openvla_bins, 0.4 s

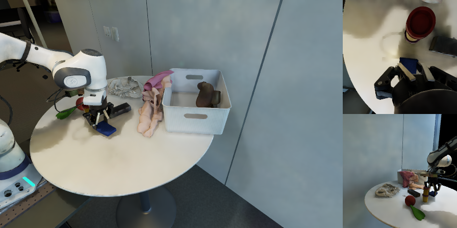R -330 49 865, -13 78 61, 62 -42 66, 51. Camera 612, 0 -79 -62

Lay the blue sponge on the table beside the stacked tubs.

127 136 134 128 128 128 36
